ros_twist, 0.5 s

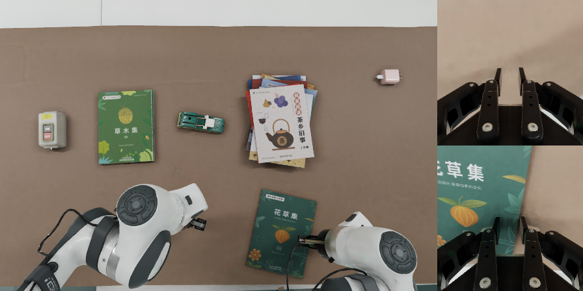R 263 -248 17, -15 17 -97, -14 -98 -15, 32. L 332 96 56, -23 -15 -96, -27 -94 21, 26. Camera 455 11 861, 11 0 -99, -1 -100 0

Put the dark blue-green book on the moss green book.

right_twist: {linear: {x: 0.007, y: 0.004, z: 0.035}, angular: {x: 0.01, y: -0.02, z: -0.01}}
right_gripper: {position: 0.032}
left_twist: {linear: {x: 0.001, y: -0.001, z: 0.001}, angular: {x: 0.00, y: 0.00, z: 0.00}}
left_gripper: {position: 0.026}
